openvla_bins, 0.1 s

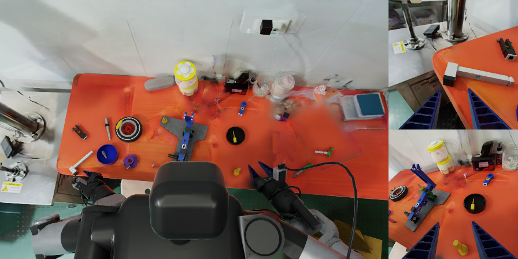R 241 140 1037, -43 -66 62, 90 -22 39, 50. L -520 212 1205, -75 -41 51, 56 -81 18, 41. Camera 1244, 0 -31 -95

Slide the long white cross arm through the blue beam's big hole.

128 128 128 128 128 128 122 128 130 128 128 126 134 104
